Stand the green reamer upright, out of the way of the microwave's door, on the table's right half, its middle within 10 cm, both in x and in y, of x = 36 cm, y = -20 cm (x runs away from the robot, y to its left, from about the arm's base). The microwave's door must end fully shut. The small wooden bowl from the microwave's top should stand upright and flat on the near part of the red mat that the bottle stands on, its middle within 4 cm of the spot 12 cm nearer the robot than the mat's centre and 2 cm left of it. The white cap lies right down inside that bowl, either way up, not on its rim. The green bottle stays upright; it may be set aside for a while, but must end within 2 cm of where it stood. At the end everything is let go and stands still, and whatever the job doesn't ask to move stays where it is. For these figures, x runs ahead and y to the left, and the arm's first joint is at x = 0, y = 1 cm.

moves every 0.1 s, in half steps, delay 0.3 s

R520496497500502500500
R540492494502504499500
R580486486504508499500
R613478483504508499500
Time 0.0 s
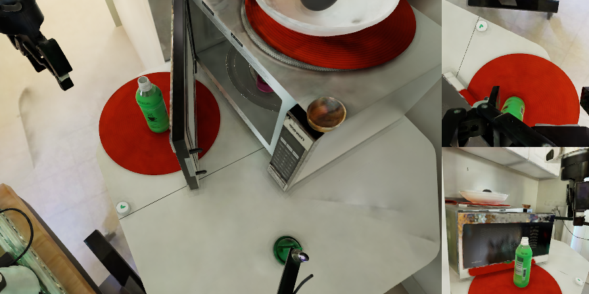C563 R418612341500598482420511559083e380505247

R647472478506510498500
R668468477507510495500
R679470478507512495500
R682472479507512495500
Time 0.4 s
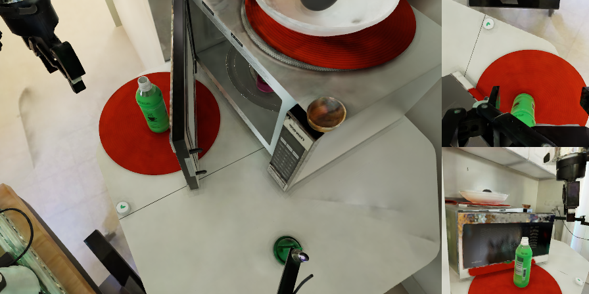C563 R430610338499599483424510564083e381505247

R682476481508510497500
R683478483506510498500
R685482482506510498500
R687484483505510496500
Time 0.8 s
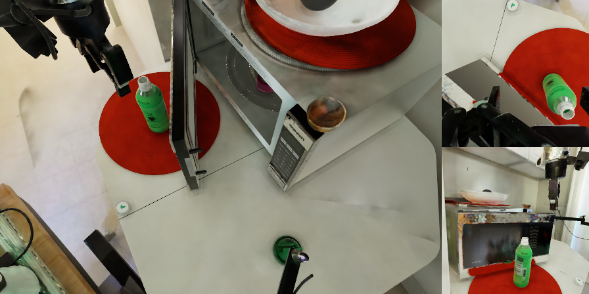C563 R452606334499599487429508570083e386505249

R689488482505510496500
R690488484505510496500
R692488484505510496500
R690486484506512498500
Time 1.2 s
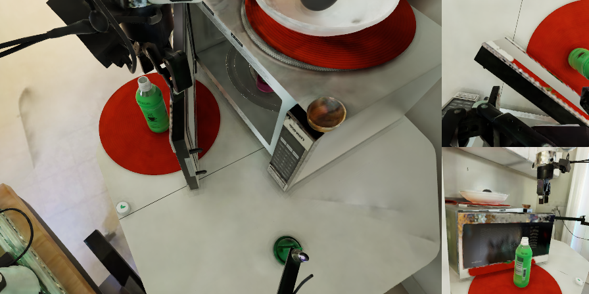C563 R481603328499600492435506576083e396506255

R690486484506512500500
R686484486507512502500
R679482488508512504500
R675482490508510505500
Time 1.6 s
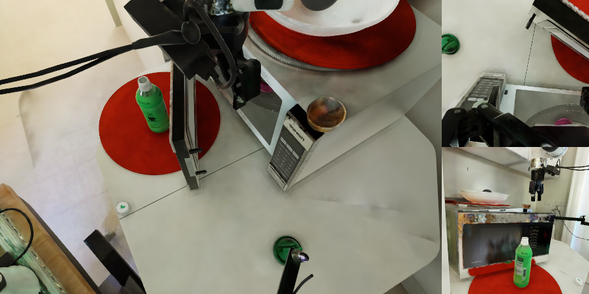C563 R504601324501600494441506580083e407510260

R653484493506508506500
R635486496506506506500
R605490502504504505500
R581490507504502505500
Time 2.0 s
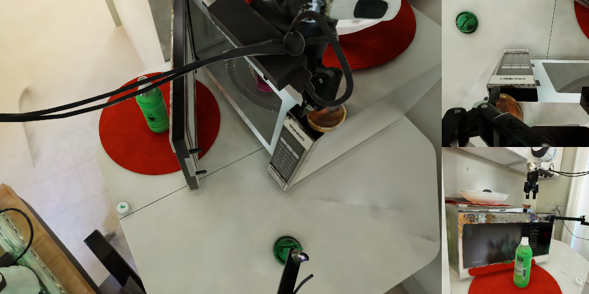C563 R532598319502600497448503585083e423518267

R550492509
R529492511
R513494508
R506494506
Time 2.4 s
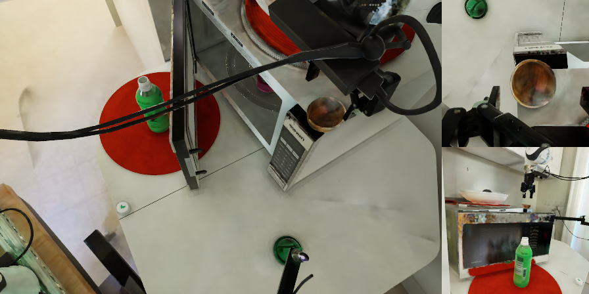C563 R544598318501600498450502587083e433525270

R501494504
R501496502
hold
hold
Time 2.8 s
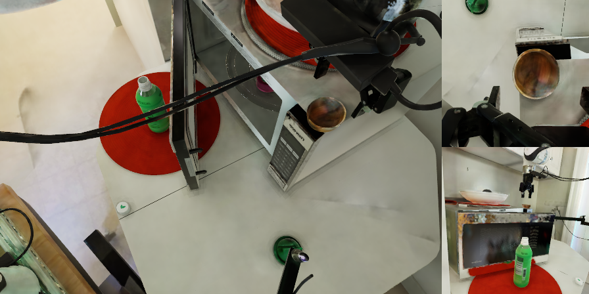C563 R547597319501600498450502587083e436528271

hold
hold
hold
hold
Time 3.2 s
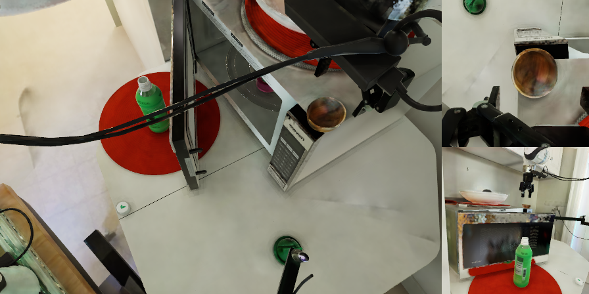C563 R547597319500600499450500586083e437529271

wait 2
R496502499
R495508498
R492518496
R492528496
R492540496
R495548498
R498554501
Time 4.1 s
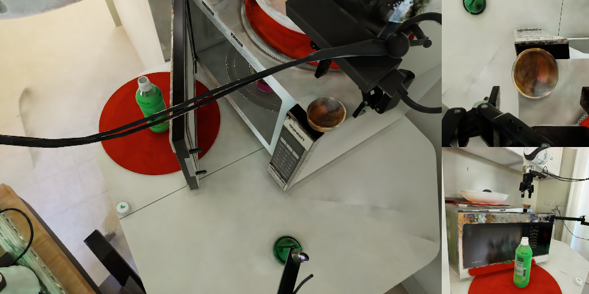C563 R547598319499600499450500586083e437529271

R501556502
R499552503
R499548504
R498542505
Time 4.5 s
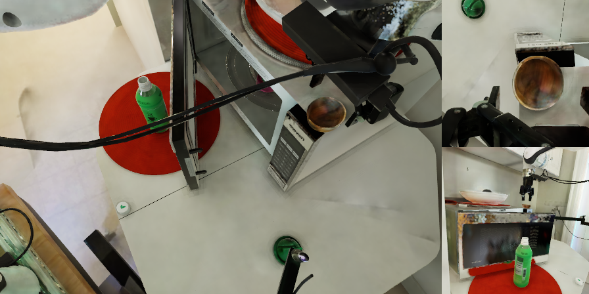C563 R546603318498600499450500586083e437529271

R498536507502500495500
R498526507502500495500
R498520507502500495500
R498514507502500495500
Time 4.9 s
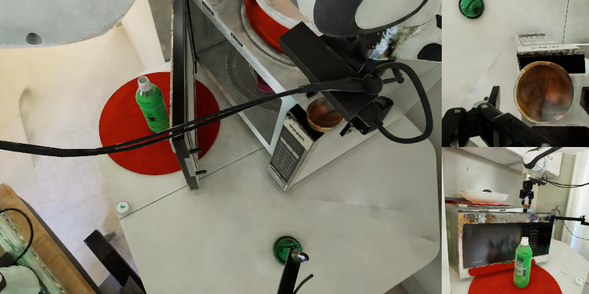C563 R546610318497600498450500587083e438530272

R498510507502500495500
R498508507502500495460
R498506507502500495460
R496504506503500497460
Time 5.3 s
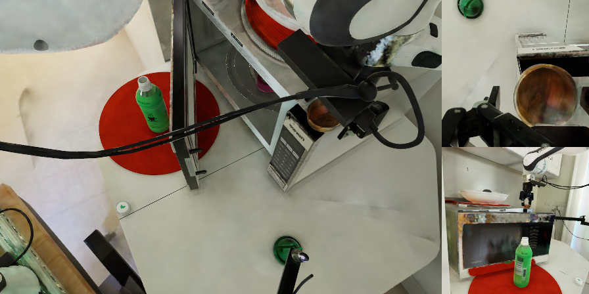C563 R546612318498600498450500587083e438530272

R492500503501500497460
R491498499502500499460
R491498499500500500460
R493498498500500500460
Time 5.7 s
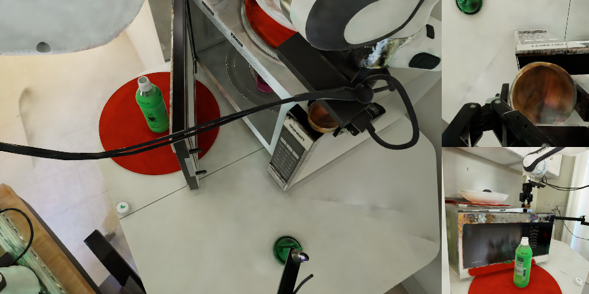C563 R547613319500600499450500586065e437530272

R497498499
hold
hold
hold
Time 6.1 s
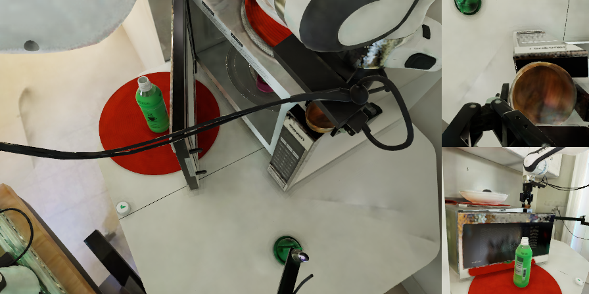C563 R546613319500600500450500586065e436529271

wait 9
R502478499
R502456499
R487440500
R468432501
R428448507498502505490
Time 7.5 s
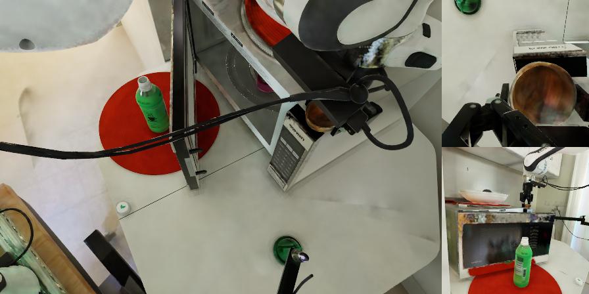C563 R546612319501600500450500586065e436528271

R394466517498504505490
R347486524496506506490
R315496524495506504490
R298500518494504502490
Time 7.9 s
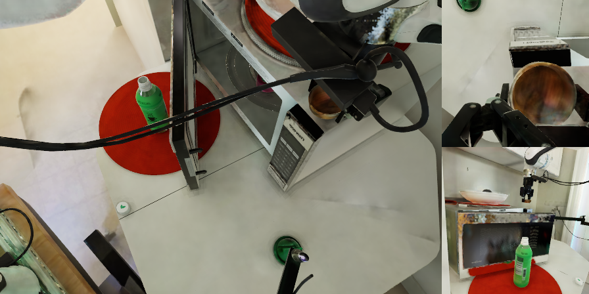C563 R543602321502600502450499586065e431524270

R291502510496504499490
R289506500497504497490
R293508492497504497490
R295512487497504497490
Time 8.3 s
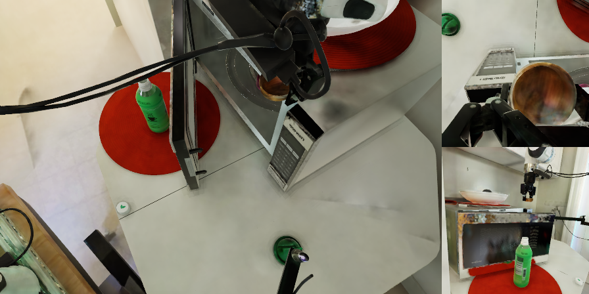C563 R518601329498600501451498587065e417515266

R299514486496506495490
R307530489498506494490
R313544493498506494490
R325572499498504494490
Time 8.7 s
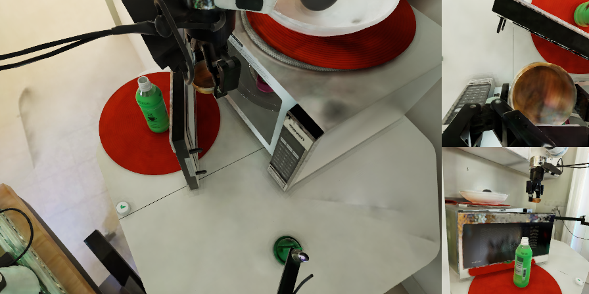C563 R492601332497600501452498588065e402508258

R338594505498504494490
R361618514501506496490
R378636521501506497490
R399650526502506499490
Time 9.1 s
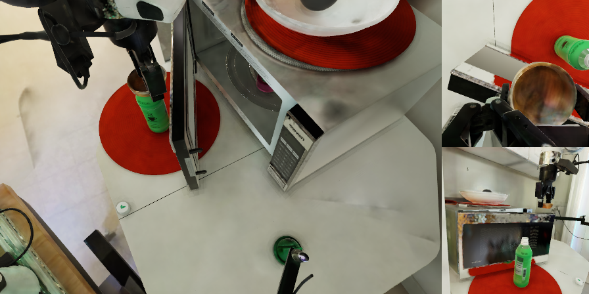C563 R462610334499600499454500589065e388505250

R414660531501506502490
R425668540501506502490
R432676546501506502490
R437680548499506503490
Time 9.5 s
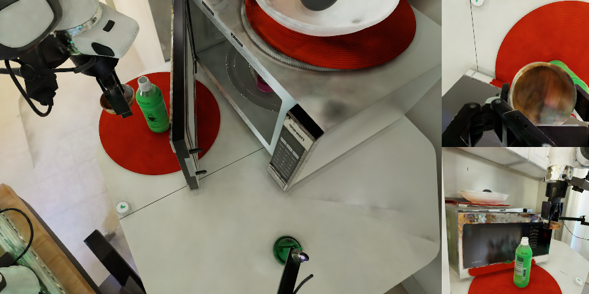C563 R444630338501600500454501589065e387506253

R440684547
R455676540
R465668534
R484640527
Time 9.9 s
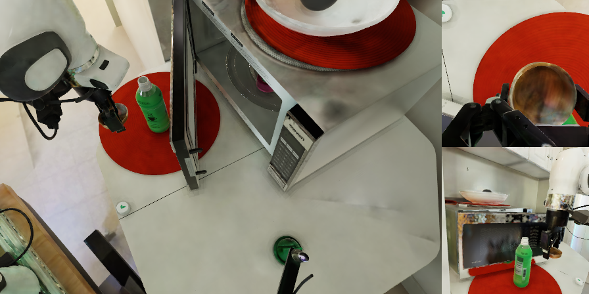C563 R434654343501600501457500590065e396509266

R499616522
R509588518
R512568515
R511552513
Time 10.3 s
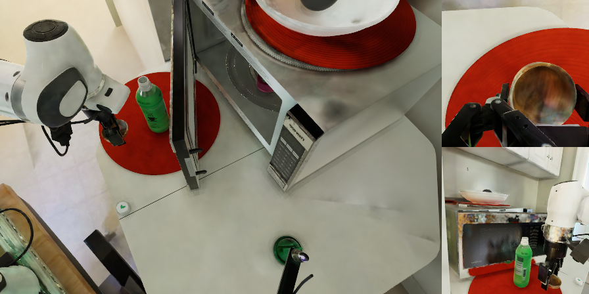C563 R428673346500600500457499590065e406516280

R508540510
R507532508
R506526506
R506520506
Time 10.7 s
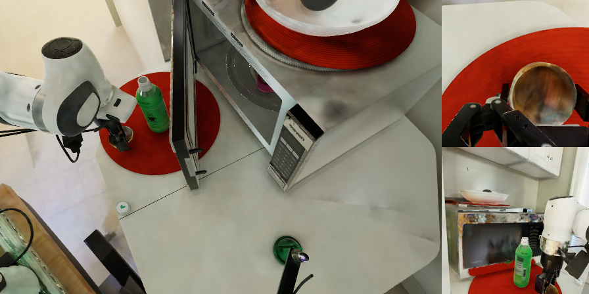C563 R429683347499600500457499590065e410522289

R506516504
R506514504499500498519
R506512504499500498519
R506512504499500498519
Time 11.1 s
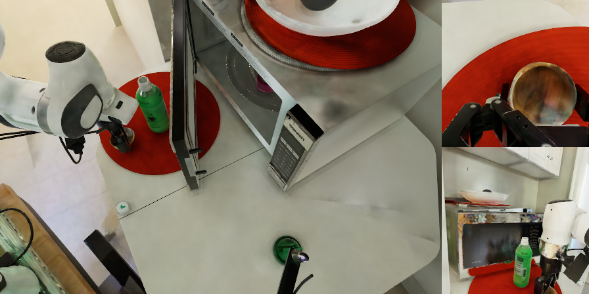C563 R429685347499600500457499590065e411524290

R507512502497500499512
R505510502
R503508501
R501506502
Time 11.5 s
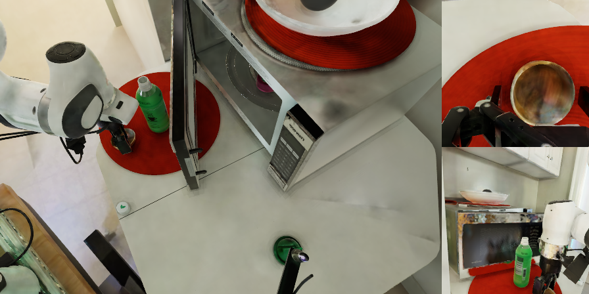C563 R429685348499600501457499590082e411524291

R500502500
hold
hold
R501496497
